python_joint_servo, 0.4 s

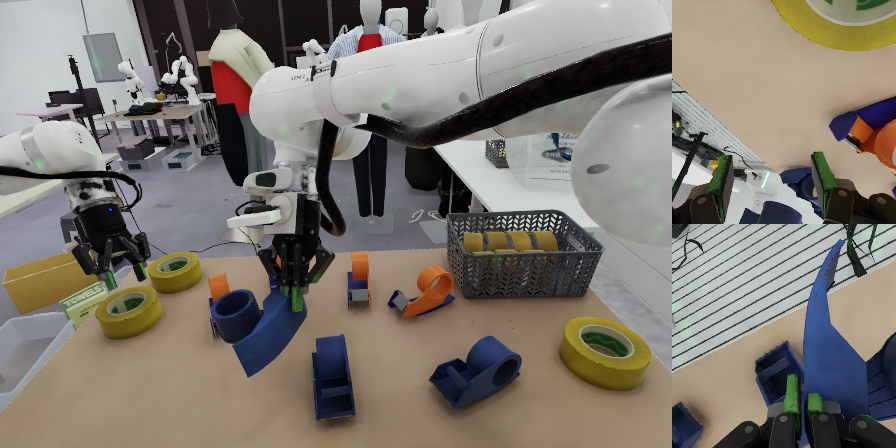R joints 27 24 17 -82 20 84 -115, 371 47 199, -55 8 -83, 34 93 -13, 4. L joints -5 21 18 -94 -22 80 -52, 513 408 154, -46 -37 -81, 86 -43 -28, 54. Camera -93 -56 569, 89 5 -45, 2 -100 -7
right.servo_j([0.465, 0.424, 0.290, -1.439, 0.341, 1.471, -2.002])
right.gripper.move(0.004)
left.servo_j([-0.095, 0.359, 0.313, -1.635, -0.381, 1.399, -0.915])
left.gripper.move(0.054)

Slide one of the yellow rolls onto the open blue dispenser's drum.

right.servo_j([0.466, 0.428, 0.287, -1.437, 0.339, 1.471, -2.002])
right.gripper.move(0.000)
left.servo_j([-0.012, 0.319, 0.356, -1.768, -0.351, 1.708, -0.598])
left.gripper.move(0.052)
